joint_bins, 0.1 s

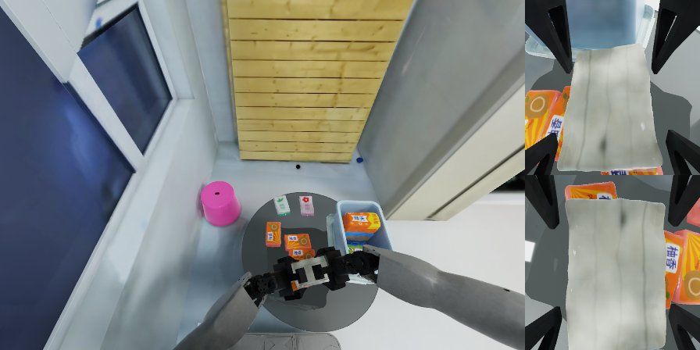R joints -23 -56 72 102 9 -15 34, 368 -151 106, 11 44 -89, 95 22 22, 89. L joints -9 23 -39 -94 -17 6 31, 350 -69 105, 30 -77 -56, -95 -22 -21, 89. Torso joints -429. Base. Camera 157 60 942, 62 1 -78, 1 -100 -1

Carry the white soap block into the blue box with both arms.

128 130 128 125 128 129 128 254 129 127 128 131 128 127 128 252 128 128 128 128
